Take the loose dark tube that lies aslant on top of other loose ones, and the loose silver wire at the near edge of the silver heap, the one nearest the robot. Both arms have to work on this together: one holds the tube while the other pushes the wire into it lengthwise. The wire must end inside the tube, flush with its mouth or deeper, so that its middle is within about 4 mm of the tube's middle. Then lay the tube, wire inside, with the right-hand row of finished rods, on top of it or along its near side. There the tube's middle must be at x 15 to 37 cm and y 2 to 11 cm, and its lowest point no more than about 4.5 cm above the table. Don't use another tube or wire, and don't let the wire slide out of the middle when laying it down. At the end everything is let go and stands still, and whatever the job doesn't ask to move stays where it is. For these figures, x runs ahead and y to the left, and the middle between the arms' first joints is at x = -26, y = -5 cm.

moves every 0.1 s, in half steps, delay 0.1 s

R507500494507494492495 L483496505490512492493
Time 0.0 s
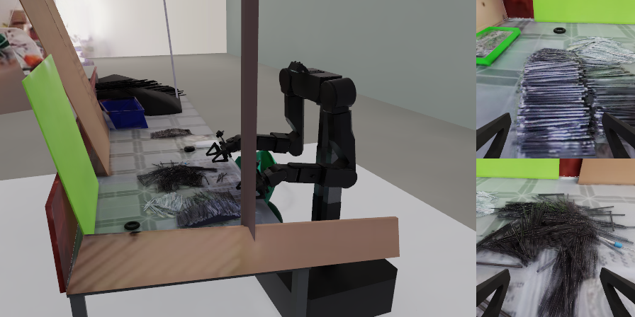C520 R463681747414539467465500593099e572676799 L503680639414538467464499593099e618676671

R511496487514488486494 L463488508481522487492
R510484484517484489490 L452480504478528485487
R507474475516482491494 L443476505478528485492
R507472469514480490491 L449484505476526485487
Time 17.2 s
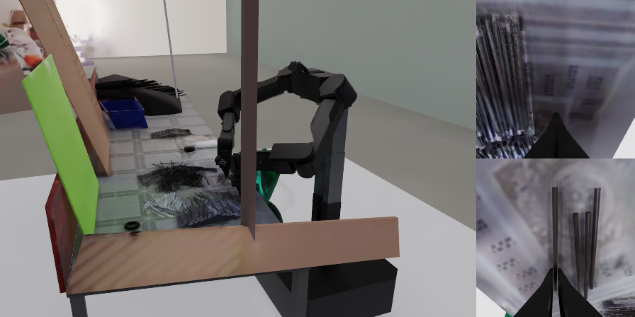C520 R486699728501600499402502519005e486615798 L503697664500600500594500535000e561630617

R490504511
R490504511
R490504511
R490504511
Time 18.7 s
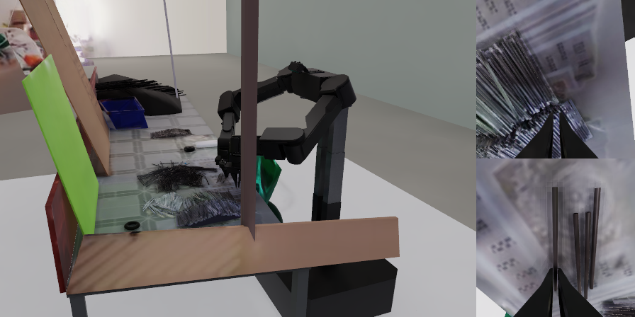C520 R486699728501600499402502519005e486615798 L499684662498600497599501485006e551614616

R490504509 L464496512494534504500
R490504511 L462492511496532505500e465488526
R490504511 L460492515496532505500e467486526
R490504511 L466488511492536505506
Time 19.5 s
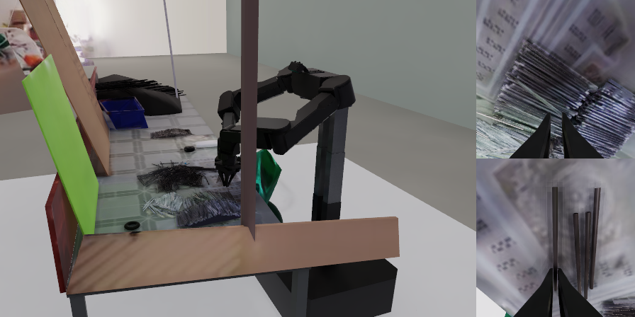C520 R486699728501600499402502519005e486615798 L486683664488599492578504438012e539605625

R490504511 L477496511490542505500
R490504509 L482502515490540503500
R490504509 L477498515490540503500
R490504511 L473496516490540505505
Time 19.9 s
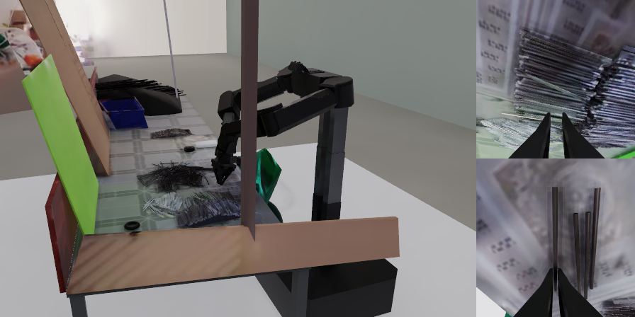C520 R486699728501600499402502519005e486615798 L480681664482598490558502418012e532591630

R490504511 L474494514490540505505
R490504509 L476498513490540503505
R490504509 L476498513490540503500
R490504511 L474500512489538502500
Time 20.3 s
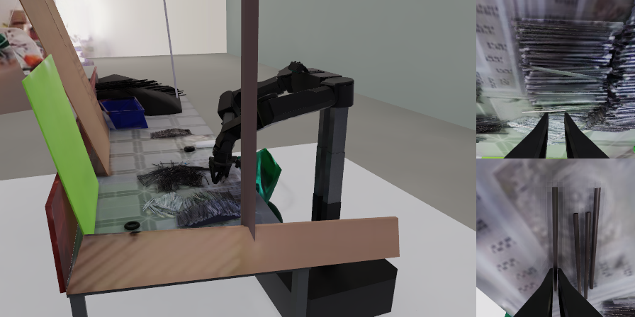C520 R486699728501600499402502519005e486615798 L474680666476597491532499405017e528584635

R490504511 L474502512487536500500e488504521
R490504511 L471506510484534498500e485514522
R490504511 L475516516487530495500
R490504509 L477524521485534494500
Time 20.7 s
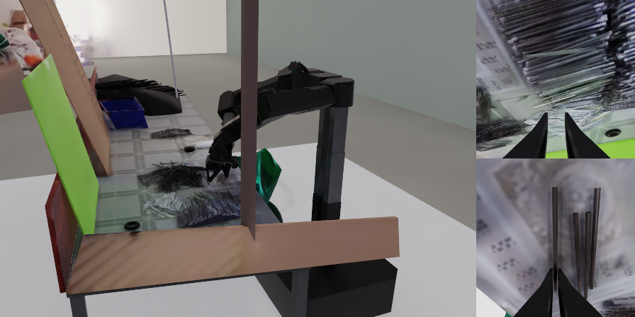C520 R486699728501600499402502519005e486615798 L468679667473596488506490401018e526582639

R490504509 L479522516483534494500e481520534
R490504511 L476518508481532493500e487526523
R490504511 L476522514488528493500
R490504509 L478530524486534493500
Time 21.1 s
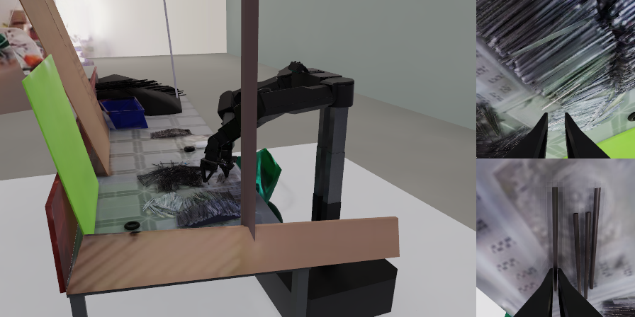C520 R486699728501600499402502519005e486615798 L463680668473595483481478404018e523582645

R490504509 L480530518484534492500
R490504511 L477524511483532494504e491536520
R490504511 L476522508482532496504e495540513
R490504511 L484532522492526493500
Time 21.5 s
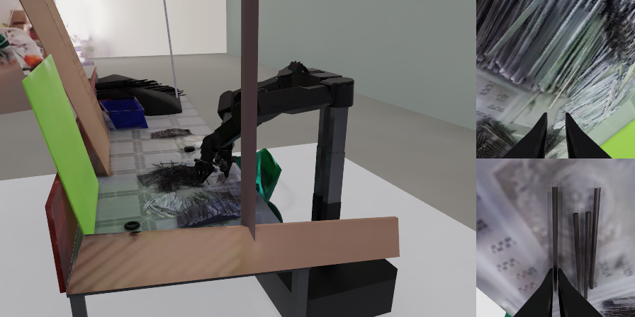C520 R486699728501600499402502519005e486615798 L458683671472594478455467417020e520585652

R490504511 L479526516484532492500
R490504509 L484518513489520496500
R490504509 L486518510490514498500e501538503
R490504511 L489520507489520496500e504544495
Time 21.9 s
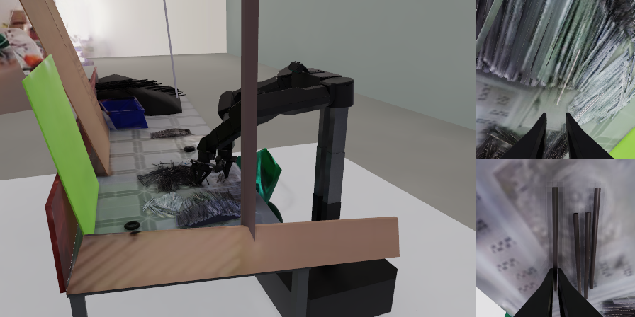C520 R486699728501600499402502519005e486615798 L454684673471592474439461431021e518588656

R490504511 L496530518500514494500
R490504509 L495518507497508497500
R490504509 L492514510494510498500
R490504511 L492518516493518495500e500534504
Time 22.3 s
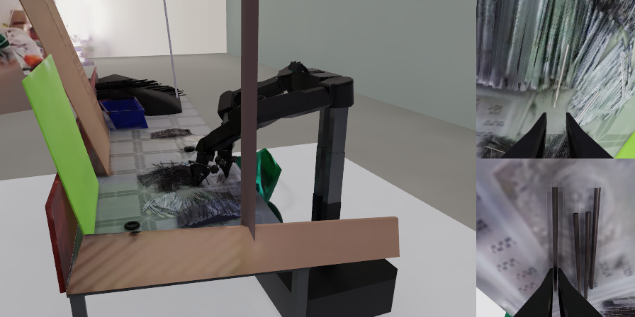C520 R486699728501600499402502519005e486615798 L452686672471592473432461438021e519592656

R490504511 L490518516491518497500e503540503
R490504509 L494526521501510496500
R490504509 L498520510499506497500
R490504511 L500512511
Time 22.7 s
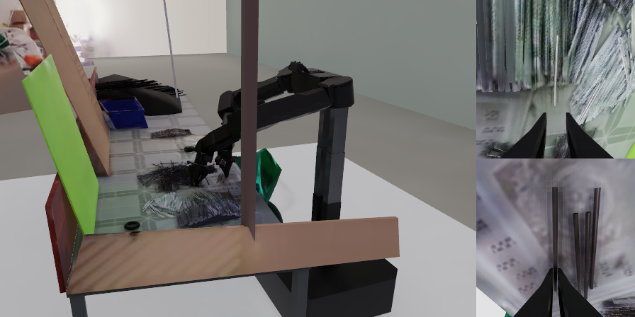C520 R486699728501600499402502519005e486615798 L450687673470591472424459449021e519595657

R490504511 L504514512
R490504511 L504514512
R490504509 L507514511
R490504509 L506514513
R490504509 L506514513
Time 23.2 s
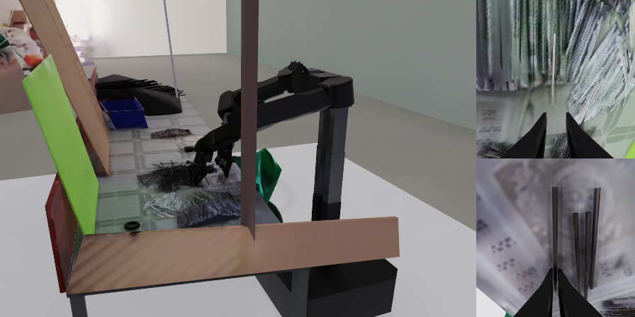C520 R486699728501600499402502519005e486615798 L450688674470591472424459449021e518596657

R490504511 L504508508
R490504511
R490504511
R490504509
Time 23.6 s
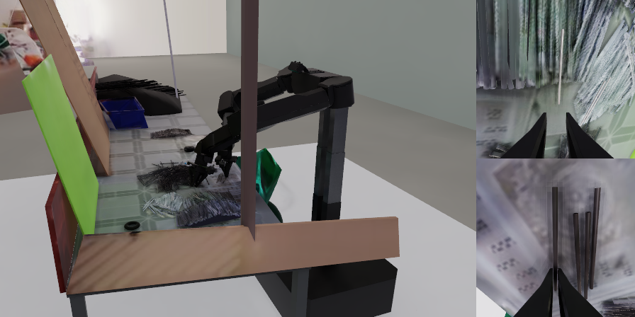C520 R486699728501600499402502519005e486615798 L451689675470591472424460449021e518597658

R490504509 L496508492498502499495
R490504511 L493516489497504497495
R490504511 L495520490
R490504511 L496516492496500499500e504526501
R490504509 L498514493e505524498
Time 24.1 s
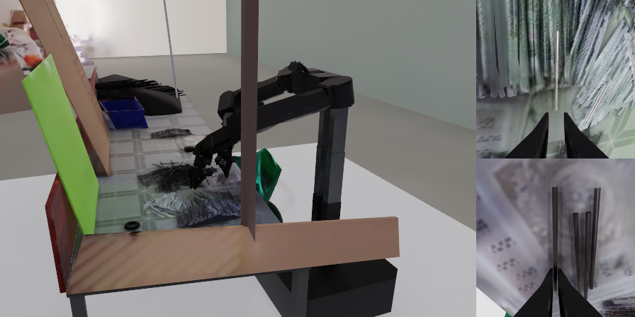C520 R486699728501600499402502519005e486615798 L449691673470591470422459452016e518599660

R490504509 L498516499505496498500
R490504509 L496512492
R490504511 L495508496
R490504511 L499510502
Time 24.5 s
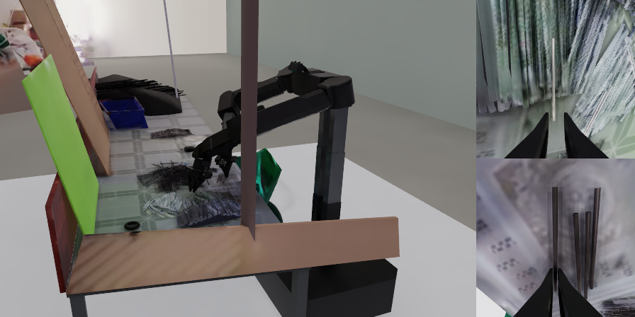C520 R486699728501600499402502519005e486615798 L449693671471591470422459452016e518602660

R490504511 L500508504
R490504509 L500506504
R490504509 L500502504
R490504511 L503504503
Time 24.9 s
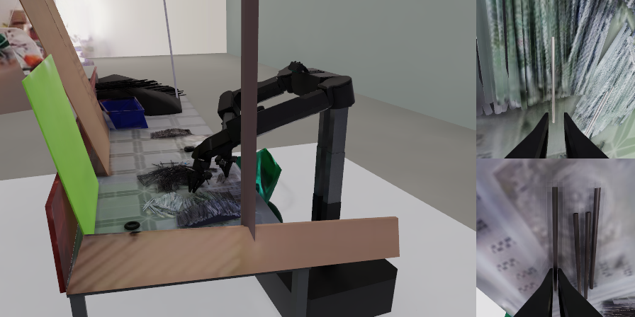C520 R486699728501600499402502519005e486615798 L448694671472591470422460452016e518602661

R490504511 L502504505
R490504511 L502504505
R490504509 L503502503
R490504509
R490504511
R490504511
R490504509 L501506498
R490504509 L499512497
R490504511 L500512500
R490504511 L499510497
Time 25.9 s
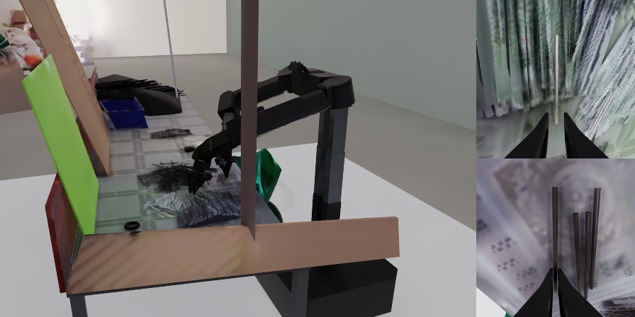C520 R486699728501600499402502519005e486615798 L449696671472591471422460452016e518603661

R490504509 L494508498
R490504509 L495508496
R490504511 L498510495
R490504511 L498506495
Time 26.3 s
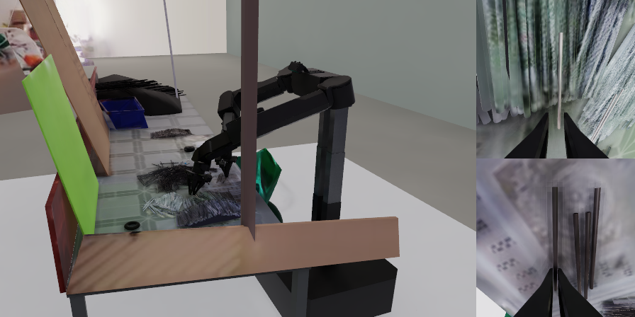C520 R486699728501600499402502519005e486615798 L448698672472592471422461451016e518605663

R490504511 L498502495
R490504509
R490504509
R490504511
R490504511
R490504509
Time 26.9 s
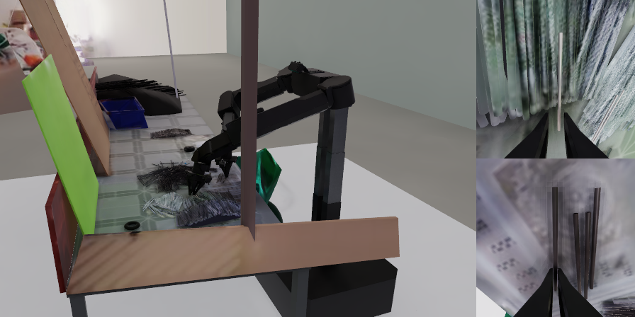C520 R486699728501600499402502519005e486615798 L448698671472591471422461452016e518605663

R490504509
R490504511 L499500497500500500492
R490504511 L497500497500500500492
R490504511 L497498497499500502489
R490504511 L496496500499500502494
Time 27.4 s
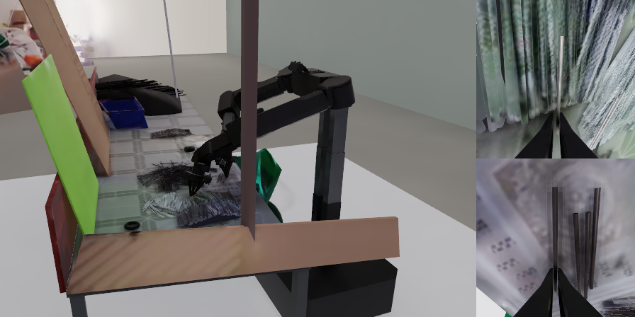C520 R486699728501600499402502519005e486615798 L448698670472591470422460451004e518605663

R490504509 L500498504
R490504509 L500498504
R490504509 L500498504
R490504511 L499496504
R490504511 L499496504
R490504511 L499496502
R490504509 L499496502
R490504509
R490504511 L499496502
R490504511
R490504509
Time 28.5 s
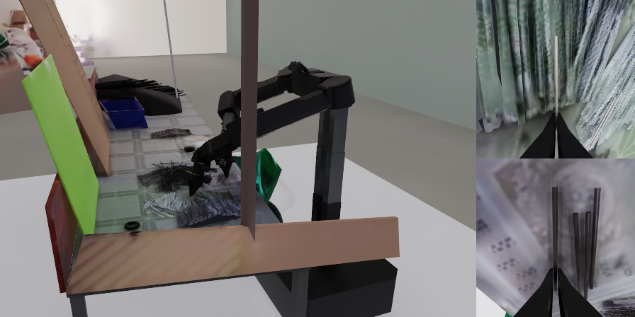C520 R486699728501600499402502519005e486615798 L448698670471591470422459452001e518605663

R490504509
R490504511 L500502504
R490504511 L500502504
R490504511
R490504509
R490504509 L500492500
R490504509 L498486499
R490504511 L500474504
R490504511 L497460497
R490504511 L497448484509486510499
R490504509 L501448479520474516499
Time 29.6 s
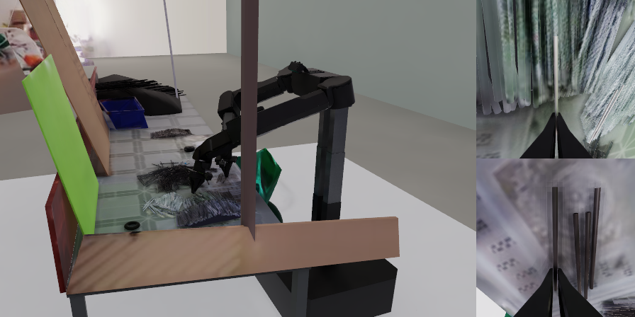C520 R486699728501600499402502519005e486615798 L449695673472592472422461450001e519603660

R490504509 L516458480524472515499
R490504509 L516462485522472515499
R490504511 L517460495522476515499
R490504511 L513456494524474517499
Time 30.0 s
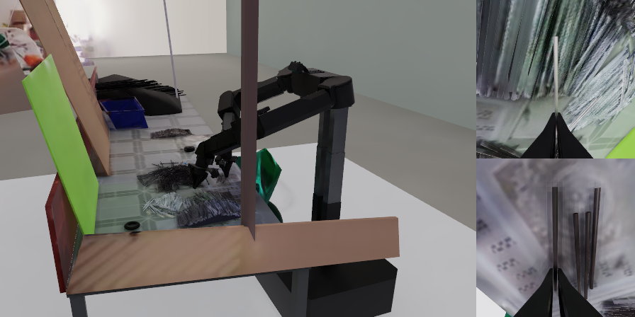C520 R486699728501600499402502519005e486615798 L452688670468592480439463430001e524600646

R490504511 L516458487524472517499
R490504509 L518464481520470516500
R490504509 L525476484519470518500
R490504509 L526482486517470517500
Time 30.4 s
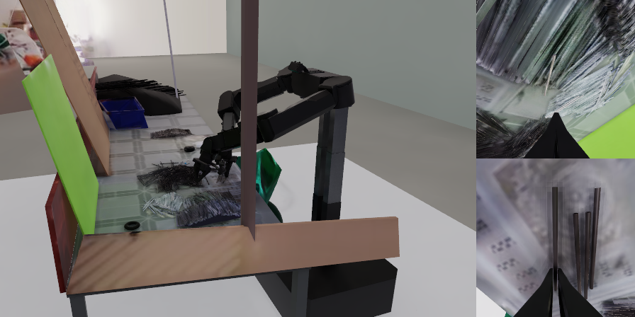C520 R486699728501600499402502519005e486615798 L455679666460590485461468413000e530599634

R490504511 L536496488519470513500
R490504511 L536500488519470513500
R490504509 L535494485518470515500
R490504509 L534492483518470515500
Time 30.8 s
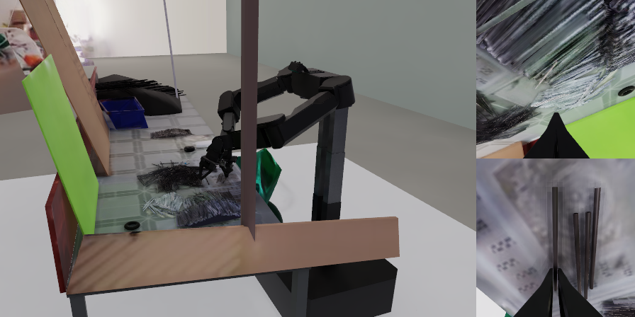C520 R486699728501600499402502519005e486615798 L460675663451586485486476404000e537603627

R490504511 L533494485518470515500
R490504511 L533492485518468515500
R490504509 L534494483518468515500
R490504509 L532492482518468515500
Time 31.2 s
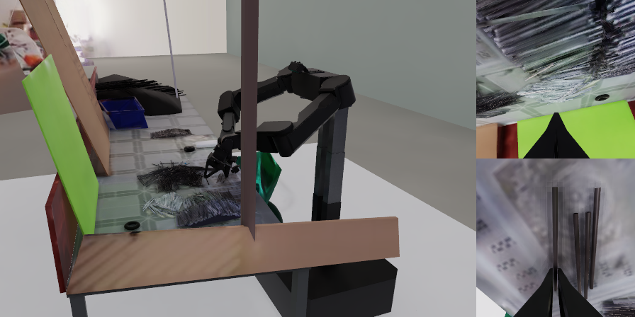C520 R486699728501600499402502519005e486615798 L465672660444581484511488401000e543610622

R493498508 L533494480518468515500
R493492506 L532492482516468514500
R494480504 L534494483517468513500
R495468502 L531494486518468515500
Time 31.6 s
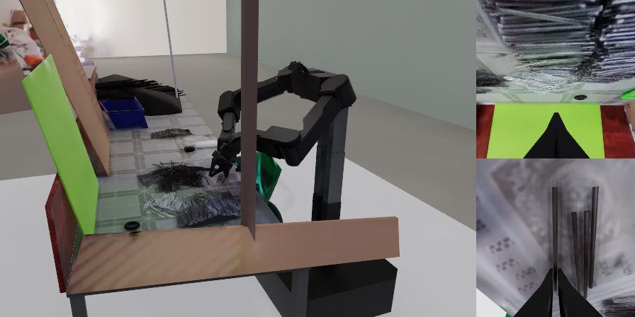C520 R486699728501600500402501520005e486615798 L471669657439576479534502406000e550619619

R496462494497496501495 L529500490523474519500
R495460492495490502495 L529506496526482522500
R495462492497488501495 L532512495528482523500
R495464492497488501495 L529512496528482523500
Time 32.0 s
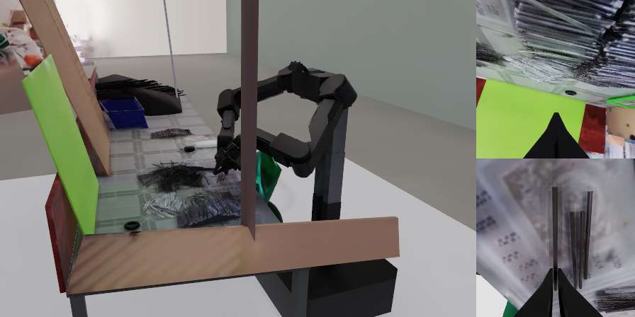C520 R485695727501600500401501516005e485612798 L475667656430569481546523414000e560632620

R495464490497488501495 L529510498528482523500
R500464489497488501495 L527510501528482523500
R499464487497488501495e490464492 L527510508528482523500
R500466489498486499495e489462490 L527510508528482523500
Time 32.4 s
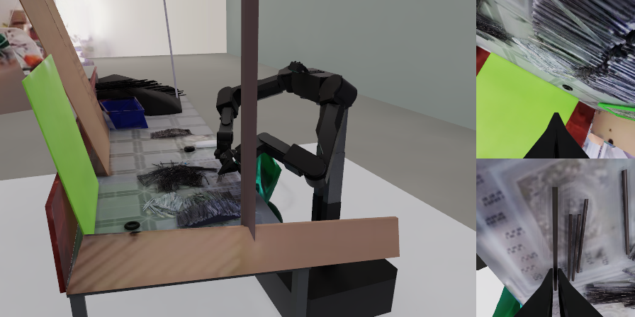C520 R485690726501600501400501508005e484609798 L480666656420557483548547426000e576648624

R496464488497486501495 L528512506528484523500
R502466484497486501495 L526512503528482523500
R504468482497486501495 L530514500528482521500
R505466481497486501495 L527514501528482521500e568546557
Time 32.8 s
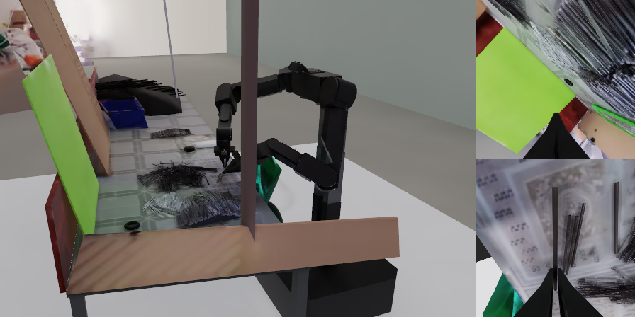C520 R484685725500600501400500499005e482604796 L484666658411543484543569442000e590662635

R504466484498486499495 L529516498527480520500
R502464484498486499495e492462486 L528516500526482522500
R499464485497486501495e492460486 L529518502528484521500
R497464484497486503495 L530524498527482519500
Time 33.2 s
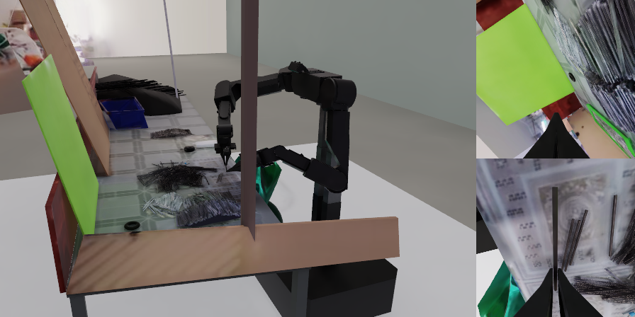C520 R485681723501600501401501490005e481600794 L488664659405527482532586461000e602670647

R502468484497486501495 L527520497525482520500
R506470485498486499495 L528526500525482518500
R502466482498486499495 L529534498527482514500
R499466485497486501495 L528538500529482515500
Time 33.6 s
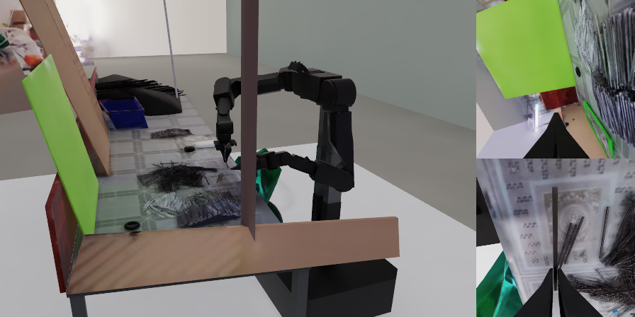C520 R485676721501600501402501480005e481595792 L493662660404511475516597481000e612674660

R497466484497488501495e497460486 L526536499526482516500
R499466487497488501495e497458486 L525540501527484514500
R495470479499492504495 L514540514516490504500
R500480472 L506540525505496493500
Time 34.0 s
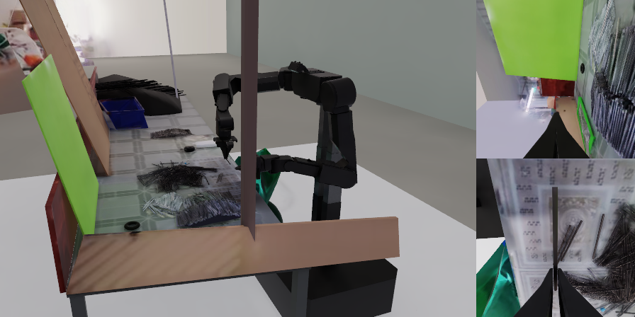C520 R485672719501600501404501472005e480590789 L497662661406500467500600499000e618676671

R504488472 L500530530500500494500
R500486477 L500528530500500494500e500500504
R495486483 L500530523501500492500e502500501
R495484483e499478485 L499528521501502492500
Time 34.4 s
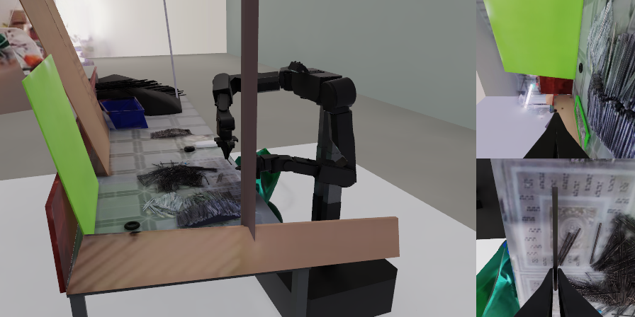C520 R486671715501600501405501470005e479589786 L497663665406500465499600501000e618677674

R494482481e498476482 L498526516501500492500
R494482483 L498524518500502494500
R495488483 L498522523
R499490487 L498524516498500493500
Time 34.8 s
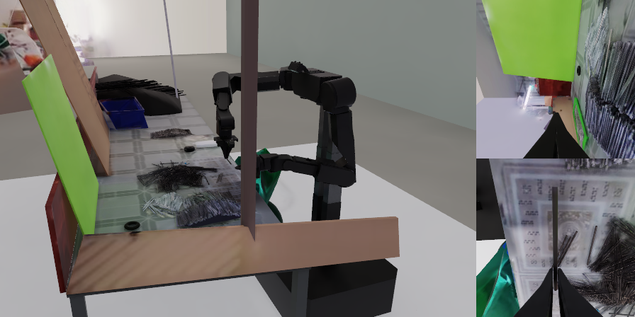C520 R486670713501600501404501471005e479587783 L497663667406500466500600501000e618677675

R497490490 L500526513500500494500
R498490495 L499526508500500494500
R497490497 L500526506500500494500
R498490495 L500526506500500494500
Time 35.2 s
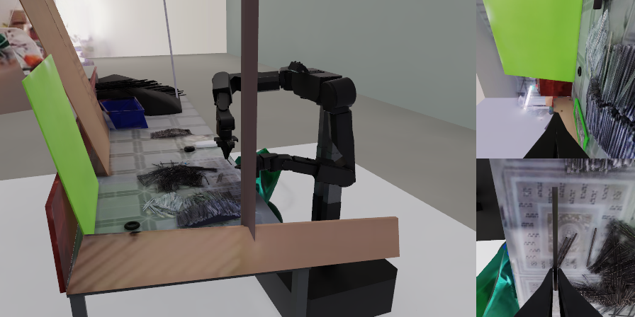C520 R486670712501600500404501470005e479587782 L496663668406500466500600501000e617677675

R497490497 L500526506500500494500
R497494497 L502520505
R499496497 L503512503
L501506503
